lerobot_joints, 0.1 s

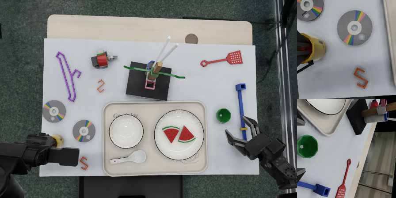R joints 36 -41 2 -83 -23 -20 28, 255 -354 66, 69 49 -54, 59 -81 1, 71. L joints 0 66 -57 -129 -32 53 -53, 192 274 71, 0 0 -100, -99 11 0, 7. Camera 298 16 867, 6 -8 -100, 1 -100 8
{"right_j1.pos": 36.2, "right_j2.pos": -40.9, "right_j3.pos": 1.9, "right_j4.pos": -82.8, "right_j5.pos": -22.6, "right_j6.pos": -20.4, "right_j7.pos": 27.9, "right_grip.pos": 67, "left_j1.pos": -0.3, "left_j2.pos": 66.4, "left_j3.pos": -57.4, "left_j4.pos": -129.4, "left_j5.pos": -31.6, "left_j6.pos": 52.6, "left_j7.pos": -53.0, "left_grip.pos": 6}

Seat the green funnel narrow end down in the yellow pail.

{"right_j1.pos": 36.2, "right_j2.pos": -40.9, "right_j3.pos": 1.9, "right_j4.pos": -82.8, "right_j5.pos": -22.6, "right_j6.pos": -20.4, "right_j7.pos": 27.9, "right_grip.pos": 67, "left_j1.pos": -0.2, "left_j2.pos": 68.8, "left_j3.pos": -56.5, "left_j4.pos": -133.4, "left_j5.pos": -31.2, "left_j6.pos": 54.5, "left_j7.pos": -54.2, "left_grip.pos": 10}
